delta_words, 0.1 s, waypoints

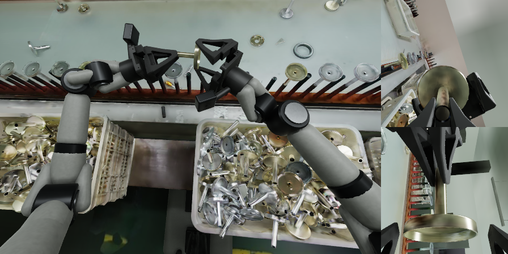R 2 329 283, -75 0 66, 6 -100 8, 82. L -65 332 296, 96 -12 25, -4 -95 -31, 12. Base. Camera 651, -6 95 30, 100 7 0

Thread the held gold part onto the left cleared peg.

R left 2 down 2 away 1 tipaway 0 close 37 L right 0 close 12 B500500499
